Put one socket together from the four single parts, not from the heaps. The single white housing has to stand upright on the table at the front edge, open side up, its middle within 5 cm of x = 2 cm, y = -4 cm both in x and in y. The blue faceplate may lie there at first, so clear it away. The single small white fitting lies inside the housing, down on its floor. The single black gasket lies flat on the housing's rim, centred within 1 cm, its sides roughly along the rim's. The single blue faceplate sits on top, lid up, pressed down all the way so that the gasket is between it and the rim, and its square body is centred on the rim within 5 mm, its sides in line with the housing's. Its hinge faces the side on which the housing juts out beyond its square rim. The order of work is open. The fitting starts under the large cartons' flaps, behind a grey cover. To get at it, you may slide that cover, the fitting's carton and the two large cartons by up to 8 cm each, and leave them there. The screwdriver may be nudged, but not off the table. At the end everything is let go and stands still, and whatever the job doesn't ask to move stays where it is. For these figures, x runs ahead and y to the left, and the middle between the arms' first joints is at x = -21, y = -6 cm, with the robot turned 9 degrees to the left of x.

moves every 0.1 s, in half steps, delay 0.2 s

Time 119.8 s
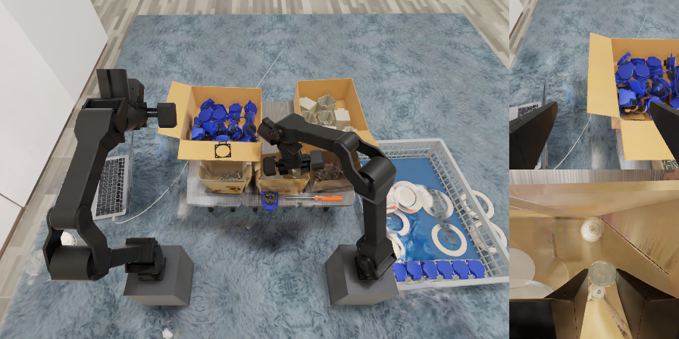C557 R536700375526596508597474498024 L429643389501565576600500498086

R498496499
R500492500501500503500
R500490500
R500490500501498503500
R500494500
R500494500
R500492500
R500492500
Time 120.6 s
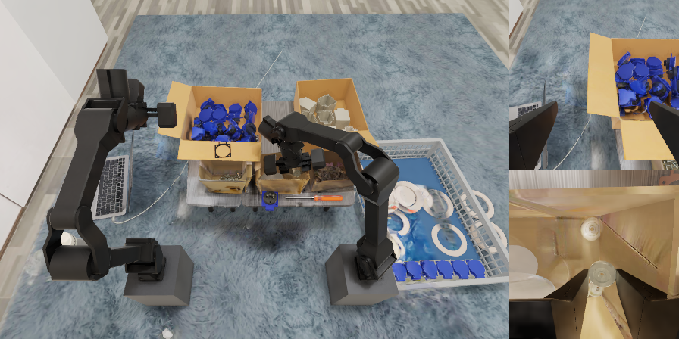C557 R536698375524597509597476499024 L429643389501565576600500498086

R498490499501500503500
R498492499
R500494500
R499492502
R499490502
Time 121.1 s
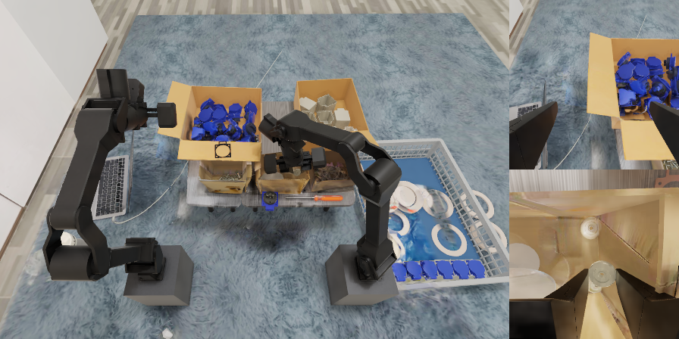C557 R536696374523597509597477499024 L429643389501565576600500498086

R500490500
R500494500
R500492500
R499492502502500501500
R499490502
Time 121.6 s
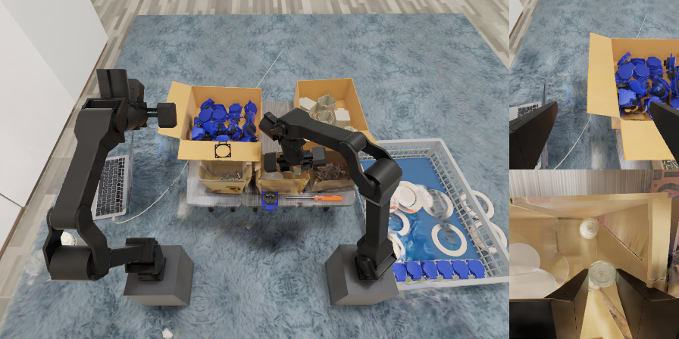C557 R536694375523597509597477499024 L429643389501565576600500498086

R497490501
R500494500
R500492500
R500490500502500501500
R499490502
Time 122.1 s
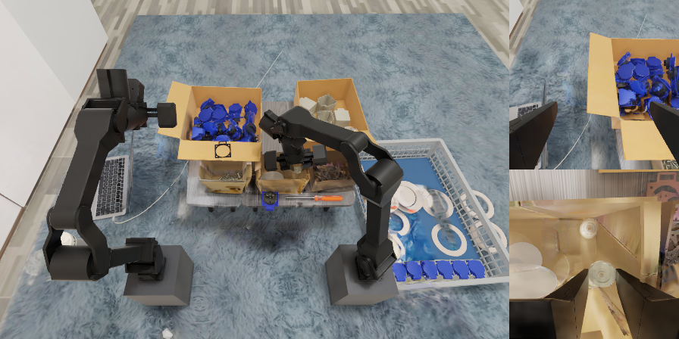C557 R536693375523597510597477499024 L429643389501565576600500498086

R499490502
R500494500
R500494500503500499500
R500492500
R502490501
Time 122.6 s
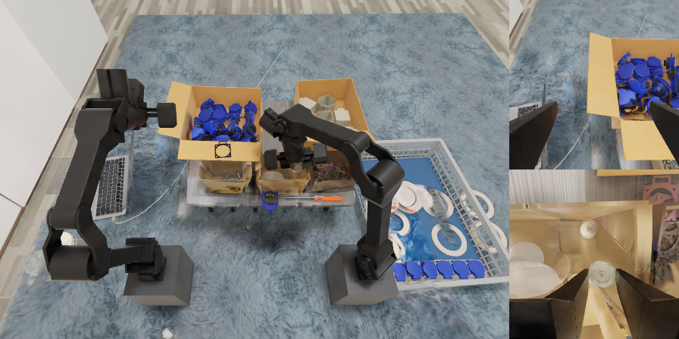C557 R536691375523597511597477499024 L429643389501565576600500498086

R502490501
R500494500
R499494502502498501500
R500492500
R502490501
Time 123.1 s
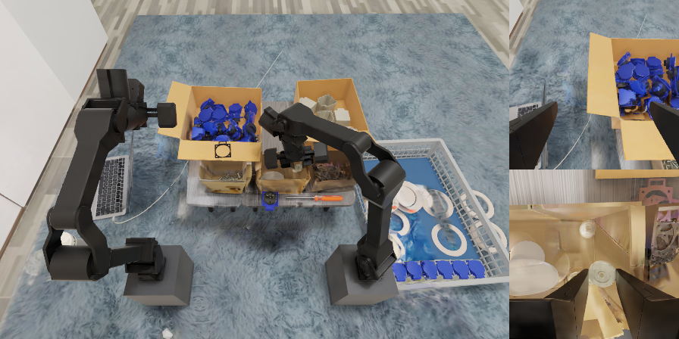C557 R536689375523597511597477499024 L429643389501565576600500498086

R501490503
R499492502
R500492500503500499500
R500492500
R500490500
